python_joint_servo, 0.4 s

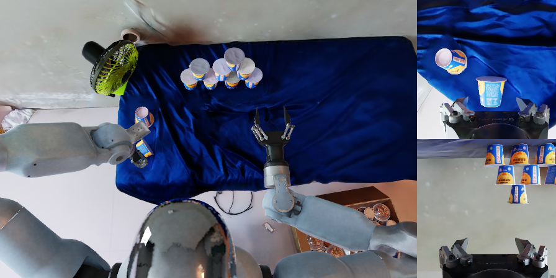R joints -24 24 -50 121 -141 -26 -62, 525 -224 208, 99 4 12, -4 100 0, 82. L joints 102 50 -55 -124 -109 35 -19, 427 201 100, 33 -1 -94, -77 -57 -27, 86. Camera -3 -31 1159, 41 0 -91, 1 -100 0
right.servo_j([-0.425, 0.422, -0.872, 2.116, -2.454, -0.453, -1.074])
right.gripper.move(0.082)
left.servo_j([1.780, 0.877, -0.964, -2.165, -1.897, 0.618, -0.330])
left.gripper.move(0.086)

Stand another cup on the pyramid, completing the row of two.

right.servo_j([-0.475, 0.426, -0.816, 2.116, -2.459, -0.440, -1.057])
left.servo_j([1.771, 0.963, -0.913, -2.136, -1.915, 0.566, -0.281])
